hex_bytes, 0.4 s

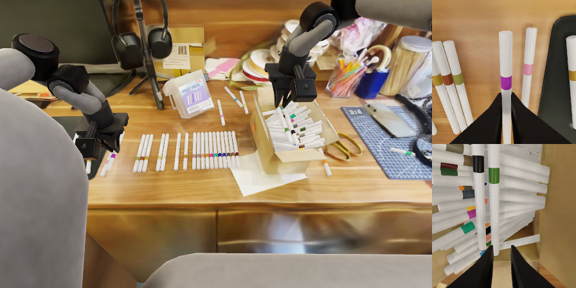R 164 315 455, -2 100 0, -100 -2 -5, 17. L -263 403 381, -1 100 -1, -100 -1 -3, 8. Base. Camera 441, 0 71 70, 100 0 0

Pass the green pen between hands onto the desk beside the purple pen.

8147BA85A83D7F37EDD13800800800800800800FFF800800800
